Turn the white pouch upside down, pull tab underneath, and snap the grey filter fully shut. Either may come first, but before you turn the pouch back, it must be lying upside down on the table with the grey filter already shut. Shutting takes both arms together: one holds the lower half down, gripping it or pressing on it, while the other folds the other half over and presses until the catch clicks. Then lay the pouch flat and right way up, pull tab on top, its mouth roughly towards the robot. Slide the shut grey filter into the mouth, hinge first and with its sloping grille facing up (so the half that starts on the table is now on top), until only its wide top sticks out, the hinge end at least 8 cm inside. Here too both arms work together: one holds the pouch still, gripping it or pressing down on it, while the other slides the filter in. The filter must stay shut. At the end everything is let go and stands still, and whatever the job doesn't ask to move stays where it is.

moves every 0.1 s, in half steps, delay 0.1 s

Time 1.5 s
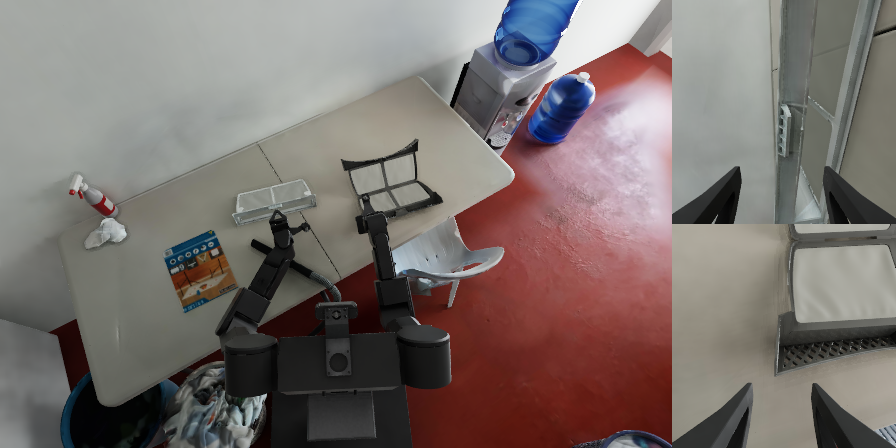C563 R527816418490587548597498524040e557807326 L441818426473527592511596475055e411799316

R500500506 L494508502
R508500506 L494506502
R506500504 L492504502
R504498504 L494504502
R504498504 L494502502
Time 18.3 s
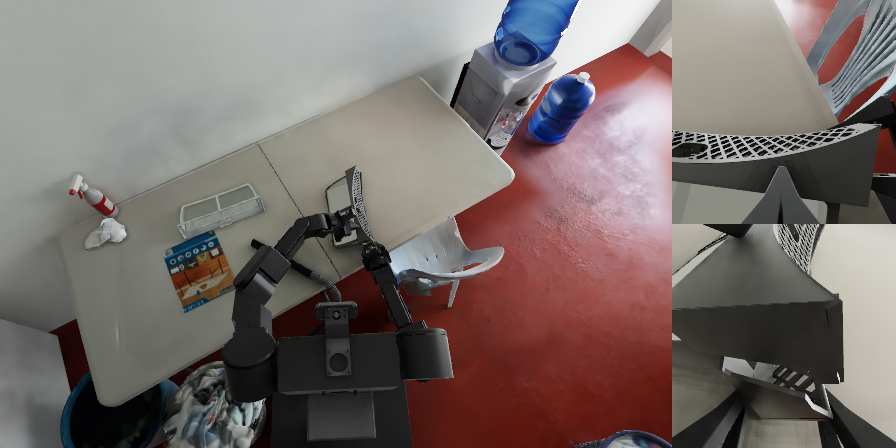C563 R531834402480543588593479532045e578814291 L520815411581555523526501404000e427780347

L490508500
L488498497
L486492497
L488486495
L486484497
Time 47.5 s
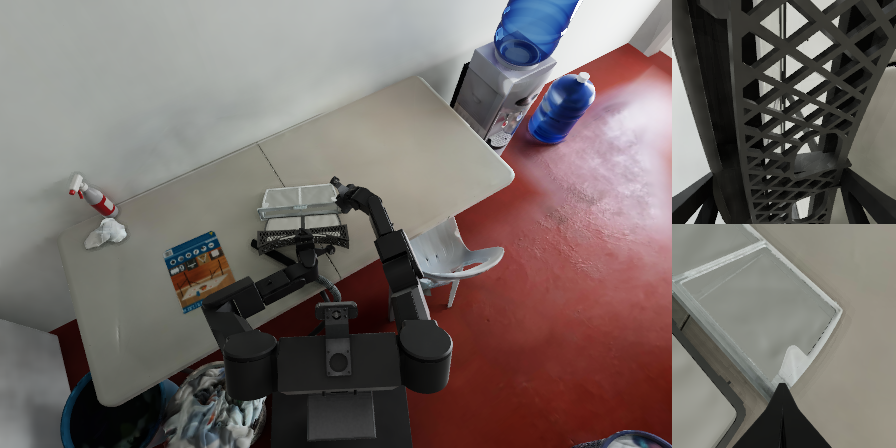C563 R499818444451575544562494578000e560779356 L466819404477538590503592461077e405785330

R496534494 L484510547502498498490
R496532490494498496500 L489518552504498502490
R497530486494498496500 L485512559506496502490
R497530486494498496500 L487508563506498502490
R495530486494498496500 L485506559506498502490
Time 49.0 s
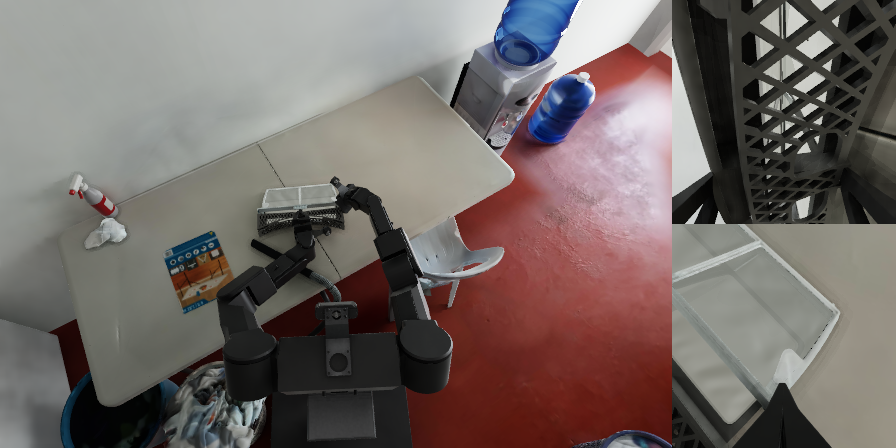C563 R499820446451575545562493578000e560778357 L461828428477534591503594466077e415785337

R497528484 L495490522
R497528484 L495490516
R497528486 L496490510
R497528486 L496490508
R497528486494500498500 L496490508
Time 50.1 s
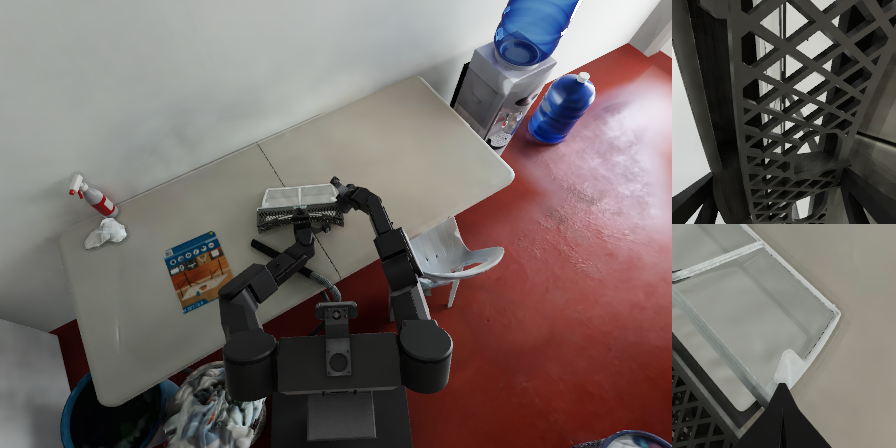C563 R498820446451574545562493578000e560777357 L461827431477533592503594467077e416785339

R497528484494500498500 L498496502
R497528486494500498500 L498494510490500498518
R497528484494500498500 L495494516478500495518
R499528486 L495492522468500490516
R497528484 L495500518463500488500
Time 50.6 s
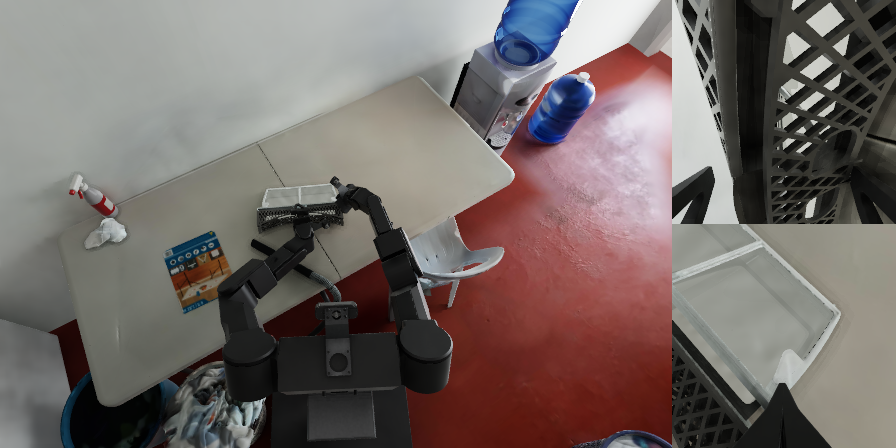C563 R498820446451575545562494578000e560777357 L460827433478544587506590456092e416781341

R497528484 L493500516462500490500
R497528484 L494510510462498492500
R499528484 L494518496468496494500
R499528484 L503520484472498495500
R499528486 L510510462484500495500
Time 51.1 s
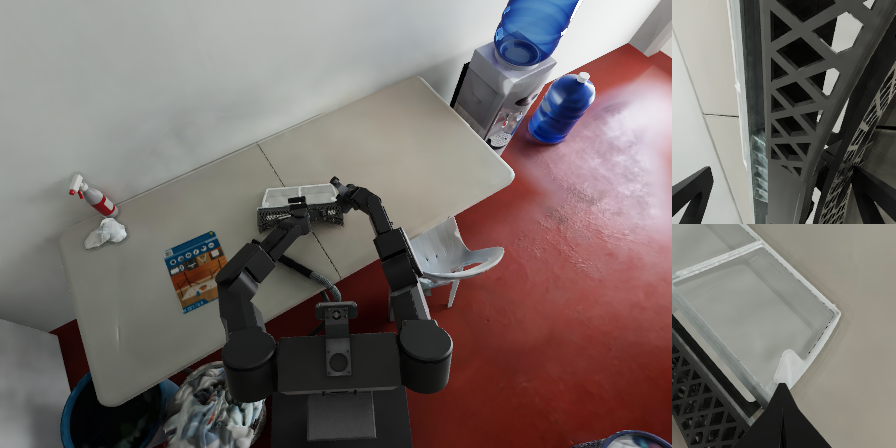C563 R498820446451575545562494578000e560777357 L460825436483570570513572431093e415774347

R497528486 L511500446498498500500
R499522484 L506482424512500503500
R499516484 L485482407520496507500
R499496486 L447472403531490512500
R497476488 L431462404539486512500
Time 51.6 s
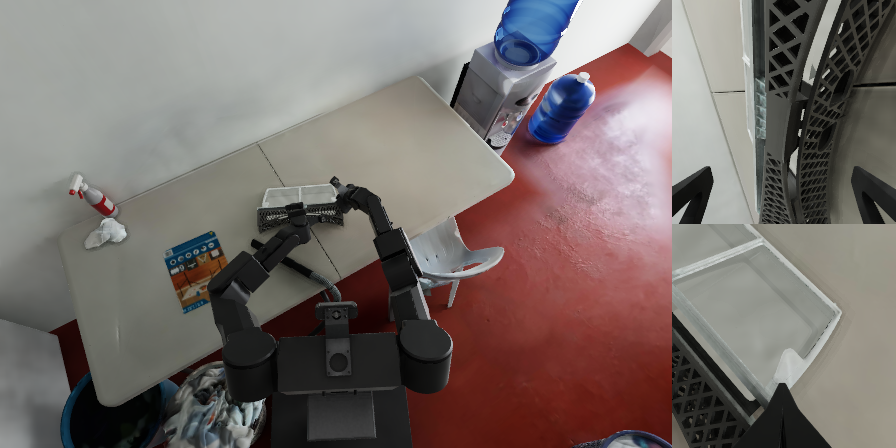C563 R499820445452576544562493578000e560778357 L456817425474561575514579441093e408777340

R509448482 L436472413532488510500
R523422479 L448486423522492509500e456528426
R539410482510498504500 L480498453510498504500e480526453
R549406488512500505500 L499516470
R528434495510500504500 L503516484
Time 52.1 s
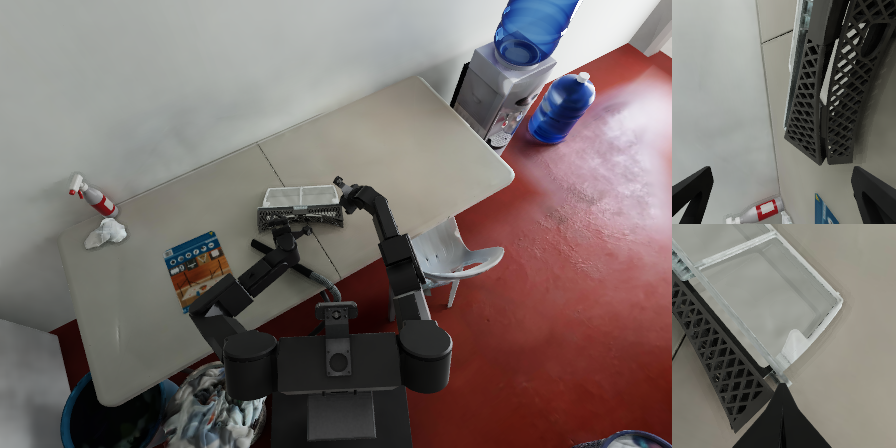C563 R504811438454580539561497579000e564783353 L442808412462538584512592463093e396782326

R506462502510500504500 L503516486
R496480502506500504500 L503516486
R494482500e508496502 L501514488
R494482502e508494502 L500512490
R500482502 L498506494
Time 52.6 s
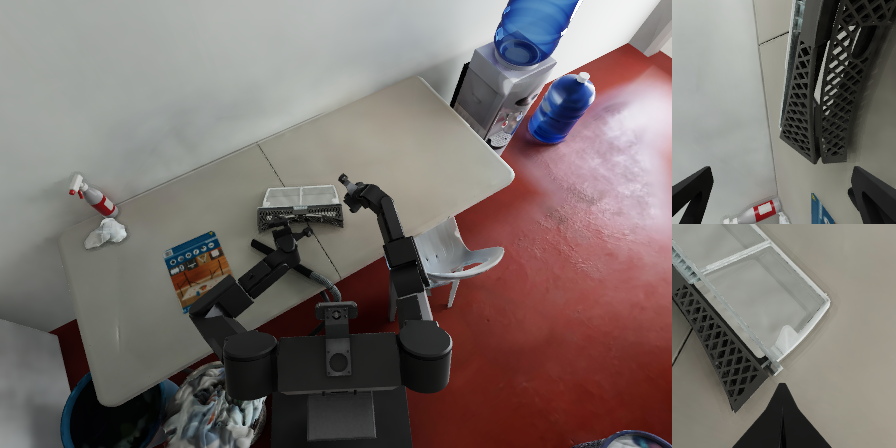C563 R507807438452578541562496579000e567784352 L443809411463539584512592463093e396782325

R502484504 L498504498
R502488504
R502494502
R502496502
R498496502
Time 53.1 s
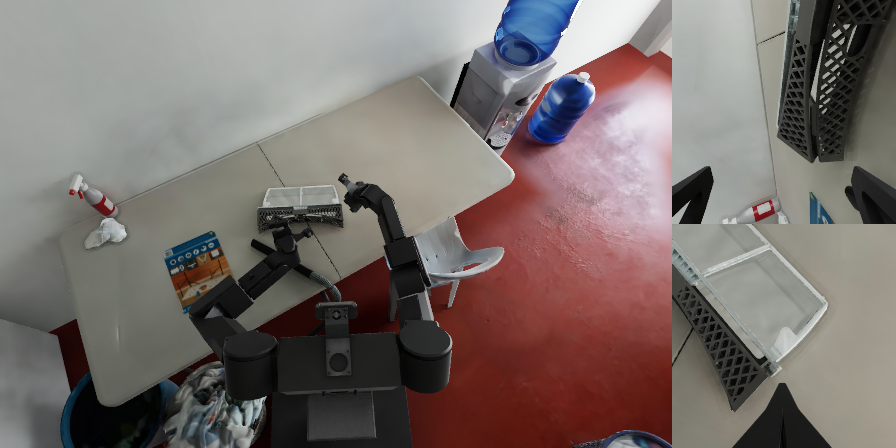C563 R507805438452577542562495579000e567783352 L443809410463539584512592462093e396782324

R496496500
R498498500
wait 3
R500498502500500500540
R500500500500500500540
R500500500500500500540
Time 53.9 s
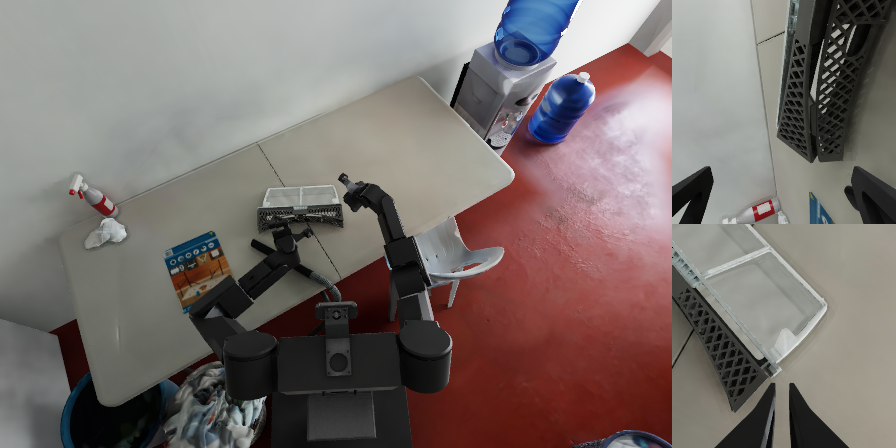C563 R507805438452577542561495579019e568783352 L443809410463540584512592462093e396782324

R500502500498500500540
R500502500498500500538
R500502500500500500524
R500502500500500500508
R500504498
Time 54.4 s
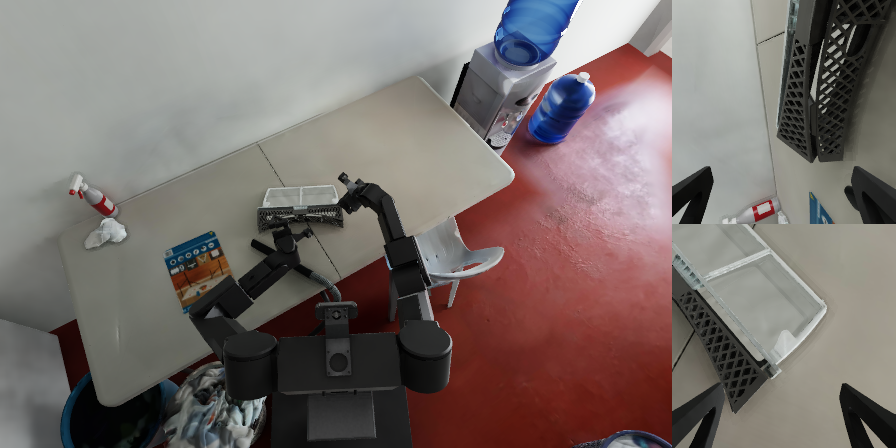C563 R507804438452577543561495579079e568783352 L443809410463540584512592462093e396782324

R500504500
hold
hold
hold
hold
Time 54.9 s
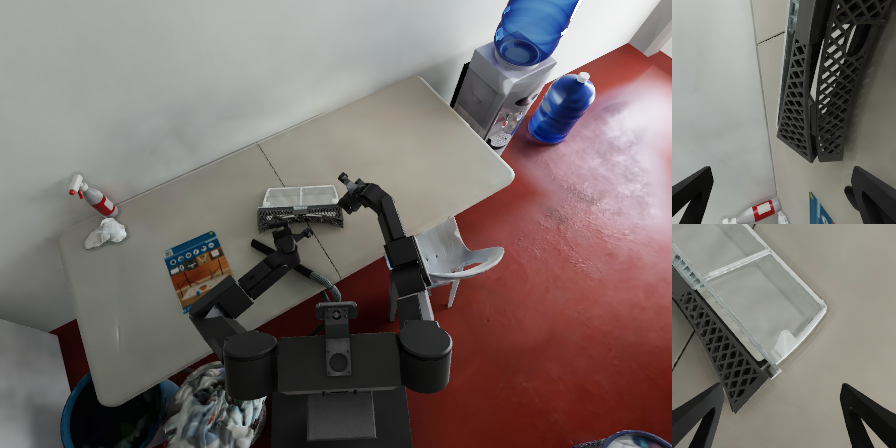C563 R507804438452577543561495579080e568783352 L443809410463540584512592462093e396782324

hold
hold
hold
hold
hold
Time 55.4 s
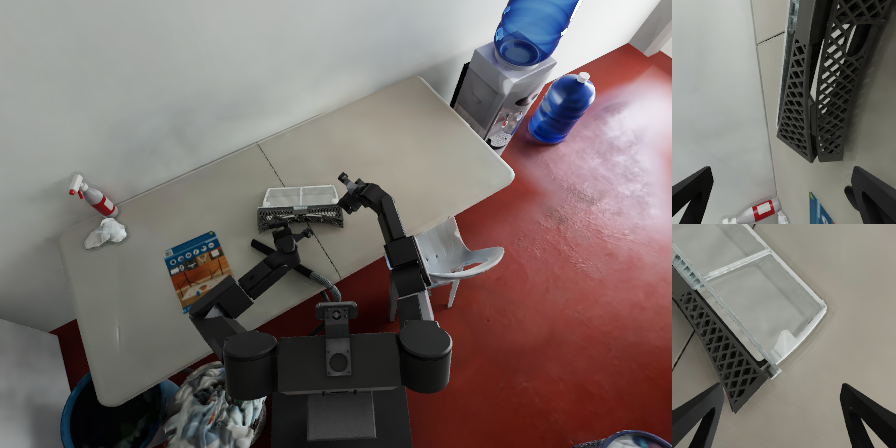C563 R507804438452577543561495579080e568783352 L443809410463540584512592462093e396782324

hold
hold
hold
hold
hold
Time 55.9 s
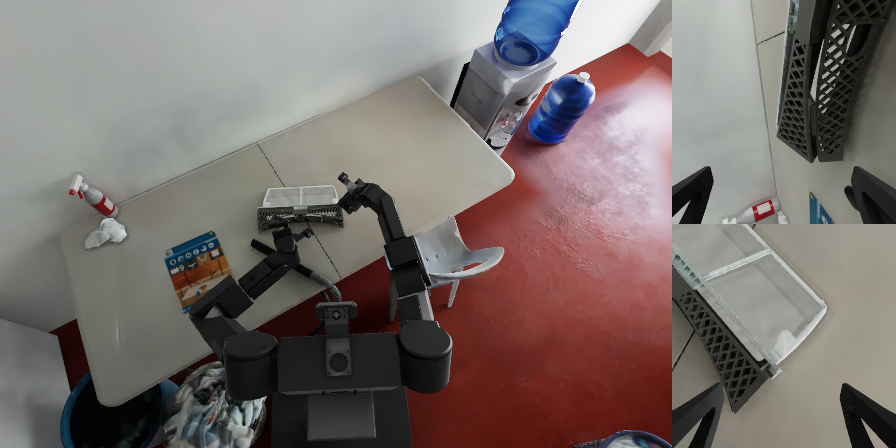C563 R507804438452577543561495579080e568783352 L443809410463540584512592462093e396782324

done
